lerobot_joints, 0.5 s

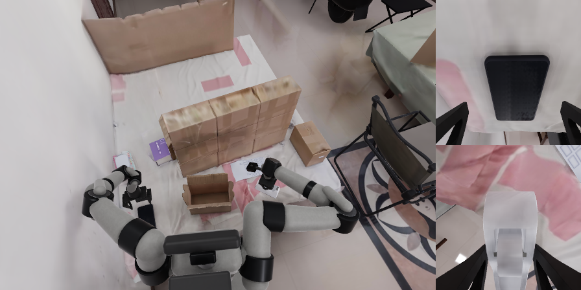R joints -26 85 -34 -140 20 72 -48, 324 -291 151, -4 2 -100, 82 -57 -5, 44. L joints -70 44 -102 -62 132 57 20, 312 330 69, -29 -5 -96, 19 -98 -1, 89. Camera -116 -43 1228, 54 -3 -84, -9 -100 -2
{"right_j1.pos": -25.7, "right_j2.pos": 85.3, "right_j3.pos": -33.7, "right_j4.pos": -140.3, "right_j5.pos": 20.4, "right_j6.pos": 71.7, "right_j7.pos": -48.5, "right_grip.pos": 49, "left_j1.pos": -69.7, "left_j2.pos": 44.1, "left_j3.pos": -102.1, "left_j4.pos": -61.7, "left_j5.pos": 132.2, "left_j6.pos": 57.4, "left_j7.pos": 19.6, "left_grip.pos": 99}

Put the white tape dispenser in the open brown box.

{"right_j1.pos": -50.9, "right_j2.pos": 78.5, "right_j3.pos": -49.5, "right_j4.pos": -147.8, "right_j5.pos": 5.4, "right_j6.pos": 77.7, "right_j7.pos": -68.1, "right_grip.pos": 0, "left_j1.pos": -69.7, "left_j2.pos": 44.1, "left_j3.pos": -102.1, "left_j4.pos": -61.7, "left_j5.pos": 132.2, "left_j6.pos": 57.4, "left_j7.pos": 19.6, "left_grip.pos": 100}
